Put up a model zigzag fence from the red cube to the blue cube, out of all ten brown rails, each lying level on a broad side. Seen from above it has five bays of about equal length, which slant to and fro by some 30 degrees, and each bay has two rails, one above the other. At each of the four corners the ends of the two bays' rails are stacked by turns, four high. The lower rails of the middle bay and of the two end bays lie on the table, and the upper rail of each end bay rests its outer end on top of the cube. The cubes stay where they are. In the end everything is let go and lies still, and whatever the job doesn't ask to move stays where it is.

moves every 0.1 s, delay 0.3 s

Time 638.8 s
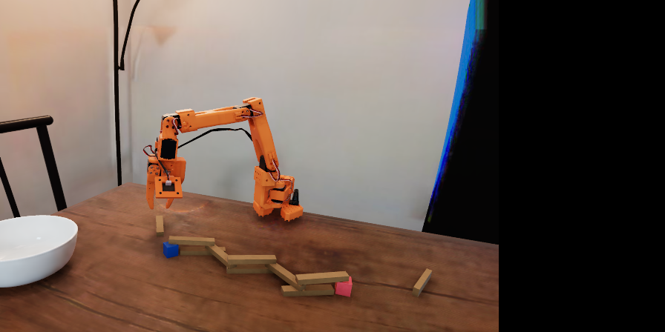C515 R459561387497600500594503535022

R501510501
R499503500
hold
hold
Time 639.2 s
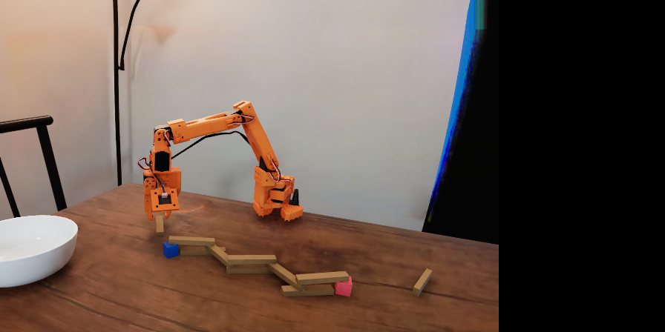C515 R459567387501600501594499535022

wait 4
R499502501
R500505501500502500500
R501506501
R502506502500502500500
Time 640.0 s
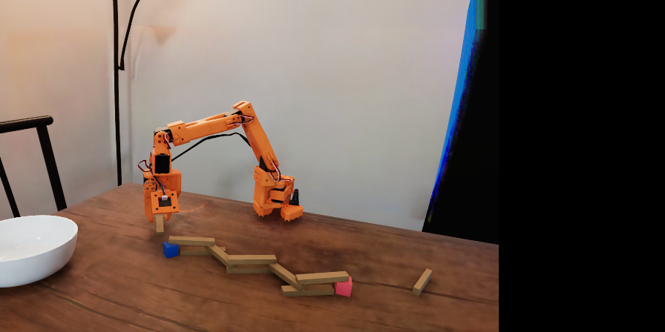C515 R459568387500600501594499535022

R501505502
R501504501
R500502501500501500485
R501502501500501499485
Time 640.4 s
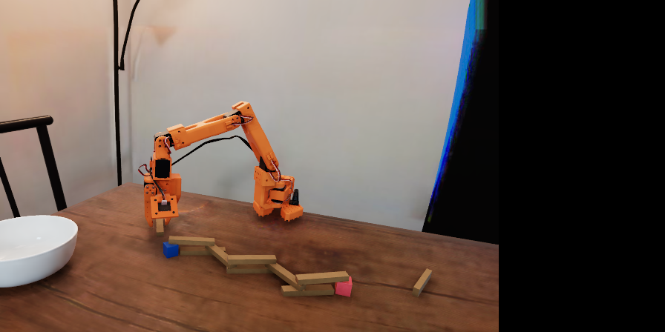C515 R459570387500600501594499534022

R500501501500501500491
hold
R500491501500502500500
R500481501500503500500
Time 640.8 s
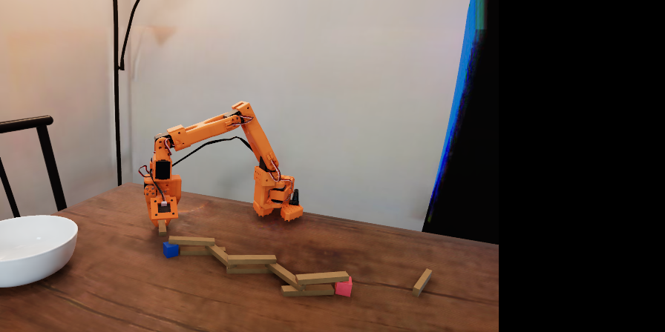C515 R459571387500600501594500533012

R505472485500500501490
R509467470499496503490
R519476460499492503490
R524486457499493503490
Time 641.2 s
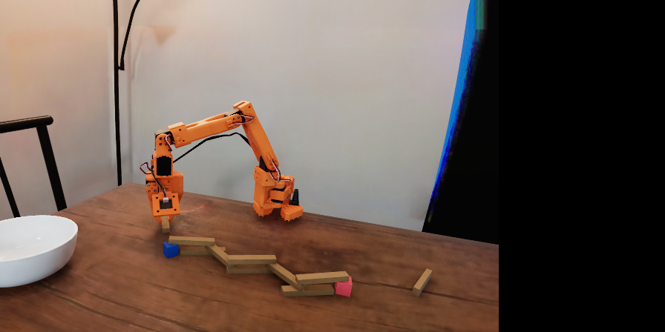C515 R460567387503600502595497531011

R532492459499492502490
R535495461499492502490
R540496466499492502490
R543497470499492501490
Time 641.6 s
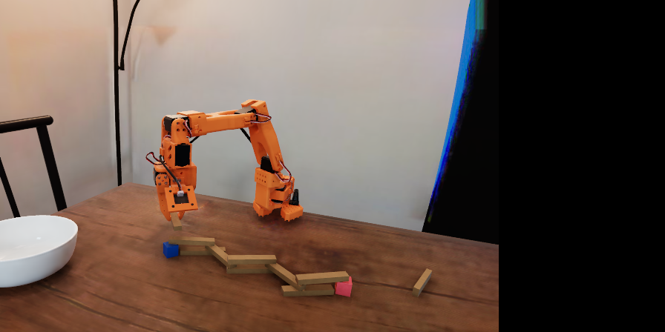C515 R470560370501600502592499540011

R546497475499491501490
R547497478499491501490
R549498484498492501490
R549499489498492501490
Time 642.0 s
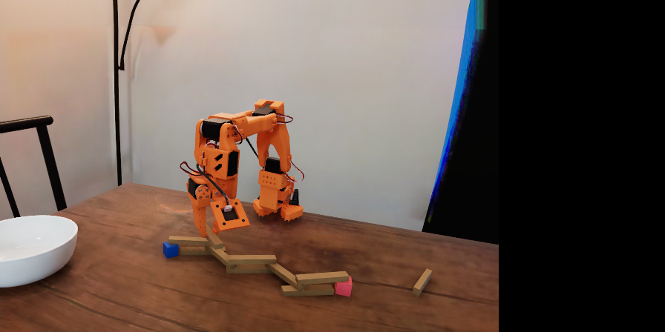C515 R488559356500600502587499550011

R538501494499494500490
R527502497499496500490
R515504499
R506505500
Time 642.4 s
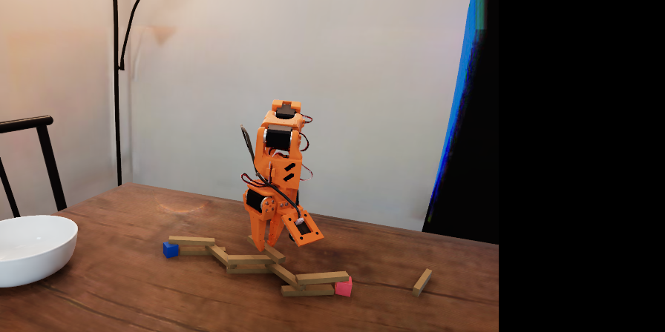C515 R508559350499600501580500560011

R501503500
hold
hold
hold
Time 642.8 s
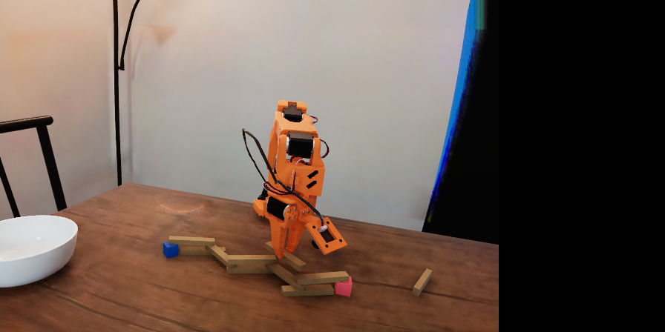C515 R514561350498600501579501562011

R501503500
R502507501500498500490
R502507502501498500505
R501506502
R501504500501499500507
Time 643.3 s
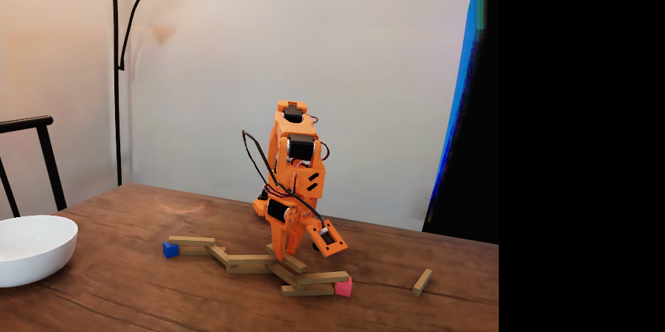C515 R514562350498600500579501562011

R500504500
R500502500500500500514
hold
R501498500499499500507
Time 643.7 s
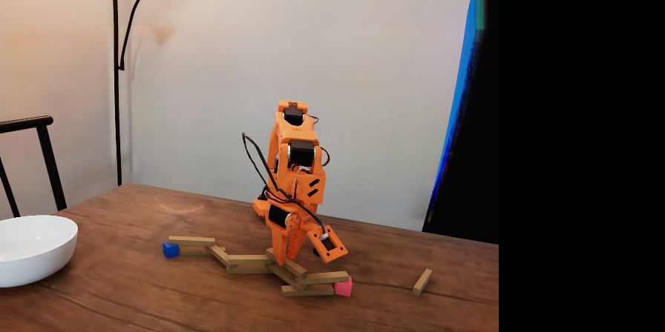C515 R515564350498600501578501563012

R502496499
R502490500499500500500
R502482499497500500500
R513484492496488500500
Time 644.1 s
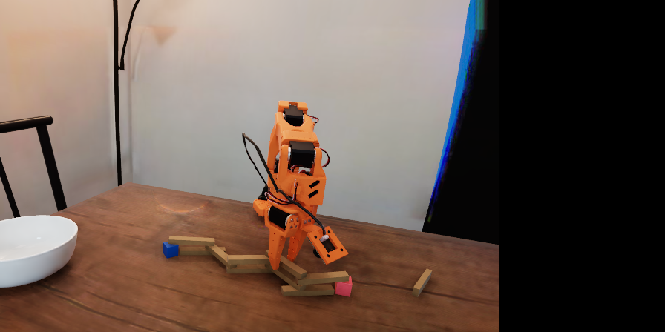C515 R515564350498600501578501563024

R523489484494477500500
R533494482494468500500
R540499482495463501500
R545500485494462501500
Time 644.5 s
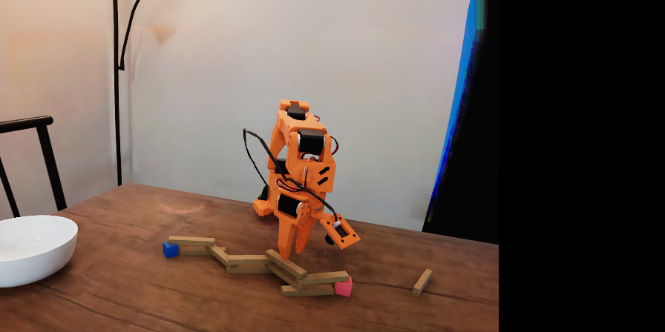C515 R519559348499600496570504571023

R546501489494463501500
R548501494494462501500
R548501500495462501500
R547501508495462501500
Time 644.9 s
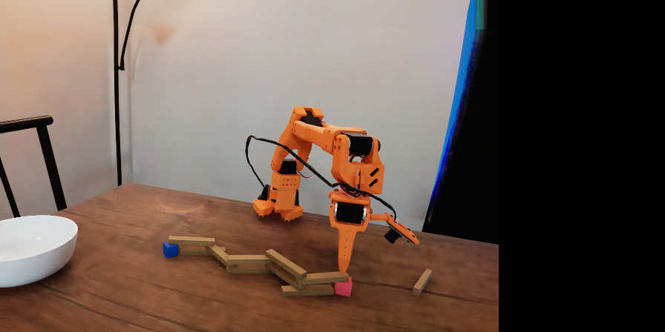C515 R537558342502599487523512597023

R545501513493462501500
R541503522496462502500
R537506528499463504500
R524512521500474504500
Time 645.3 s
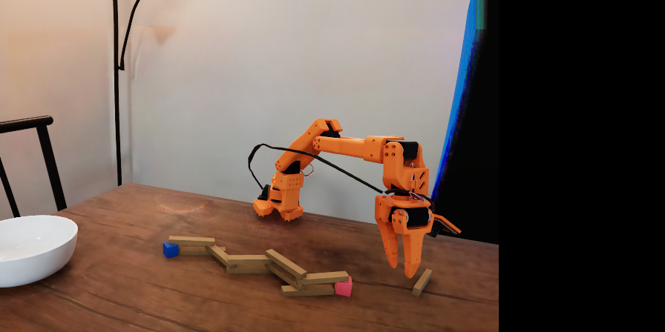C515 R557559344509598483466519592023

R512518513500485503500
R504515505500494501500
R501510503
R499505500
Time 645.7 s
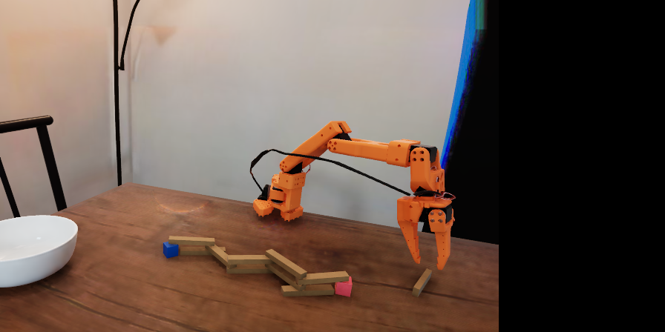C515 R570562353512598484429520567023

R499503501
hold
hold
hold
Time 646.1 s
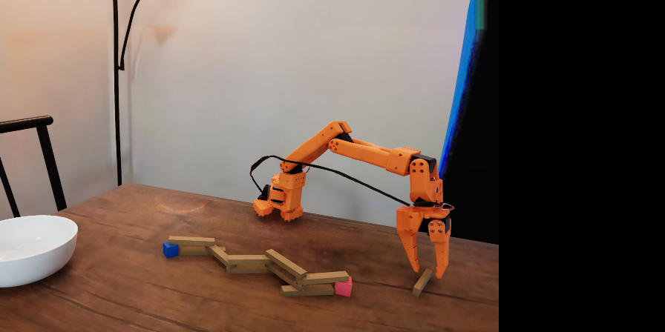C515 R571566354512598485426519565023

R500503501
R500505501
R500506501
R500506501500499501500
R500505501
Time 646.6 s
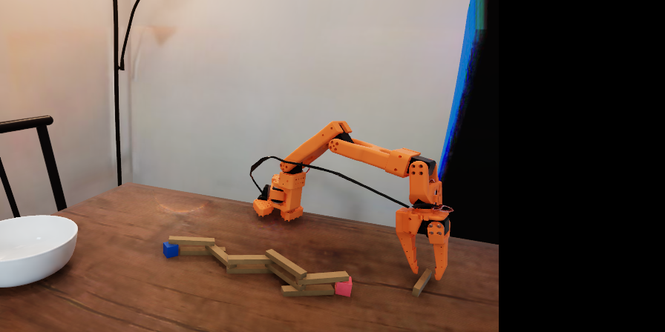C515 R571567354512598485426519565023

R500504501
R500502500500499500476
R500501500500499500476
R500501501500500500488
